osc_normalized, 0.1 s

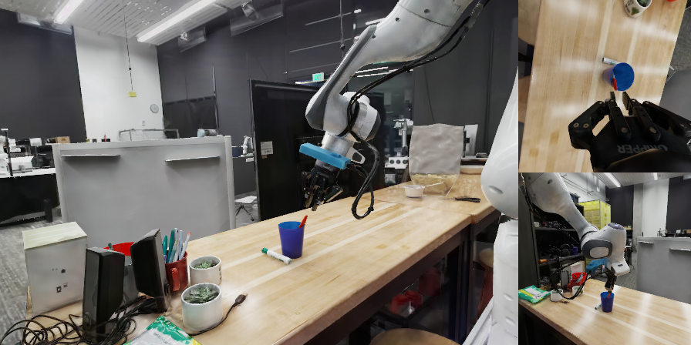R 495 -100 156, 30 24 -92, 92 17 34, 22. Camera -26 547 358, 76 -64 -12, -65 -76 -4

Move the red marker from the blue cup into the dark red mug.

[0.019, 0.017, -0.057, 0.001, 0.000, 0.007, 0.49]
